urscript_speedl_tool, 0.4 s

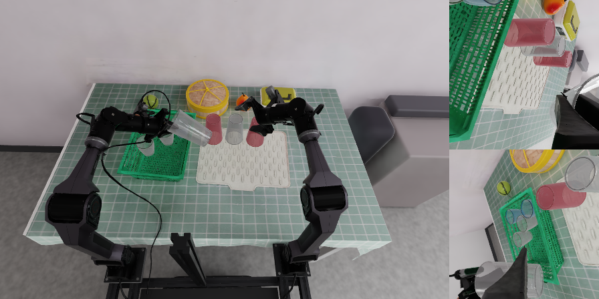R 96 646 571, -63 64 44, 58 77 -28, 94. L -164 662 534, 68 61 40, 55 -79 26, 13. Camera 926, 2 83 56, 100 -3 0

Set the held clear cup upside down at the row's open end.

speedl(in_tool([-0.068, -0.047, -0.020, 0.36, -0.13, 0.55]), a=5) # right
rq_move(11) # right
speedl(in_tool([-0.030, 0.048, 0.054, -0.32, -0.07, -0.59]), a=5) # left
rq_move(255) # left
